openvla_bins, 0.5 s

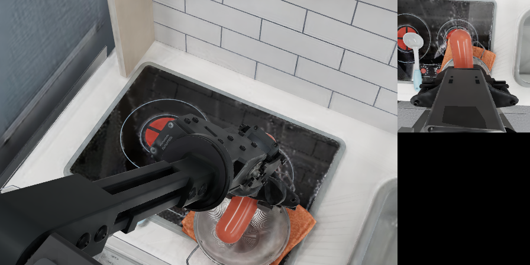R 50 59 624, 14 26 96, 91 35 -23, 27. Camera 630, 0 -55 -83

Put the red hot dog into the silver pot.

129 135 135 128 128 128 0
